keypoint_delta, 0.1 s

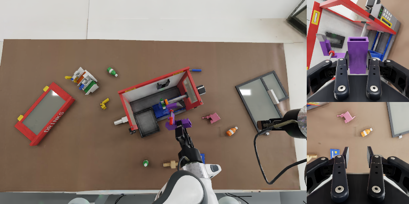R 380 551 7, 0 100 -1, 100 0 7, 36. L 123 674 2, -9 58 81, 49 73 -47, 36. Camera 890, 2 99 14, 100 -2 0

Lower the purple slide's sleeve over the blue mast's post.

L496489509465446535488502490
